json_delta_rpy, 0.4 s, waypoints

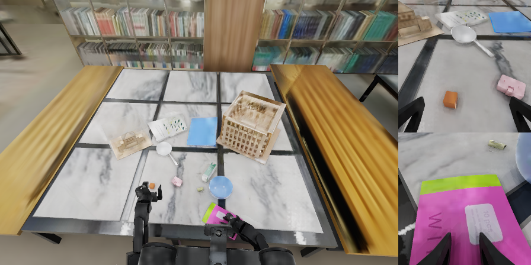R 293 -66 21, 50 68 -53, 81 -58 2, 30. L 432 357 133, 93 -1 -36, 0 -100 2, 99. Camera -107 51 1182, 68 3 -73, 5 -100 0

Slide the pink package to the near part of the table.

{"right": {"position": {"x": 13.6, "y": 30.7, "z": -5.0}, "rotation": {"roll": 0.0, "pitch": -0.1, "yaw": -0.6}}, "left": {"position": {"x": -0.2, "y": 0.1, "z": 0.1}, "rotation": {"roll": -0.1, "pitch": 0.1, "yaw": -0.1}}}
